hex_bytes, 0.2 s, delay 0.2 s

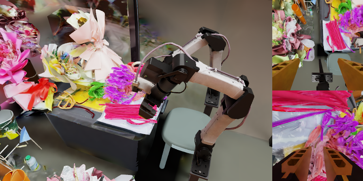R 28 857 921, -62 79 -3, -78 -61 14, 27. L 36 617 574, -43 89 17, 34 -2 94, 94. Camera 931, -1 68 73, 100 1 0

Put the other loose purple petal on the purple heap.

7FE7F07FF800800800B38800800800800800800000
